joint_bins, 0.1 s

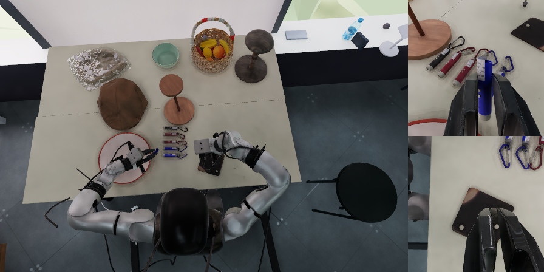R joints -113 -68 95 -14 62 33 53, 254 -57 142, -6 48 -88, 99 12 -1, 7. L joints -40 95 -70 -11 -72 -25 -33, 270 154 101, 49 -78 -39, -86 -51 -5, 12. Camera 62 -43 989, 30 -1 -95, -1 -100 1

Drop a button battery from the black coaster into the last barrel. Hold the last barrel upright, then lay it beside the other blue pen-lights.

118 142 125 145 128 132 141 0 144 103 135 127 150 110 152 0
